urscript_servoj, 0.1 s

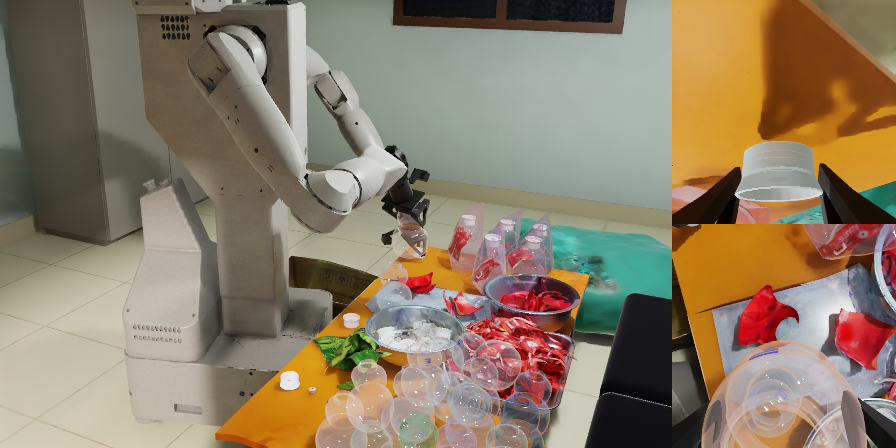R joints -48 -38 82 116 -81 -53 -33, 430 65 275, 27 42 -87, 84 -55 -1, 72. L joints 35 66 -86 -89 -69 -6 35, 443 437 35, 35 13 -93, -34 94 0, 48. Torso joints -584. Base. Camera 523 -1787 935, -15 93 -34, 99 16 0
servoj([-0.8377, -0.6631, 1.4362, 2.0159, -1.4083, -0.9177, -0.5768]) # right
rq_move(52) # right
servoj([0.6040, 1.1434, -1.5076, -1.5490, -1.2017, -0.1039, 0.6031]) # left
rq_move(120) # left
set_torso([-0.584])
set_base([0.000, 0.000, 0.0000])

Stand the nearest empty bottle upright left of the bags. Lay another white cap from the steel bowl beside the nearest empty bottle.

servoj([-0.8889, -0.6070, 1.4975, 1.9819, -1.4514, -0.8946, -0.6081]) # right
rq_move(72) # right
servoj([0.6038, 1.1434, -1.5081, -1.5490, -1.2080, -0.1036, 0.6029]) # left
rq_move(68) # left
set_base([0.000, 0.000, 0.0005])
